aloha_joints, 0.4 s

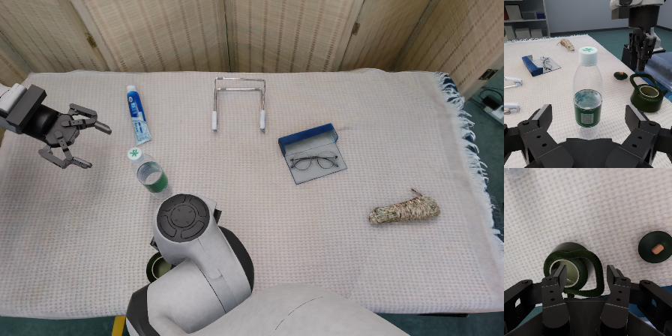R joints 17 3 35 -146 13 156 8, 294 140 124, -1 18 -98, -23 -96 -18, 49. L joints 42 39 -13 -91 -36 77 97, 515 358 198, -24 -89 -38, -96 26 0, 85. Camera 190 -19 858, 41 3 -91, 6 -100 0
[0.727, 0.675, -0.225, -1.588, -0.629, 1.336, 1.701, 1.00, 0.290, 0.058, 0.607, -2.548, 0.235, 2.724, 0.140, 0.57]

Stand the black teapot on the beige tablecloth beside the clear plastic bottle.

[0.727, 0.675, -0.225, -1.588, -0.629, 1.336, 1.701, 1.00, 0.350, 0.142, 0.604, -2.470, 0.056, 2.731, 0.269, 0.49]
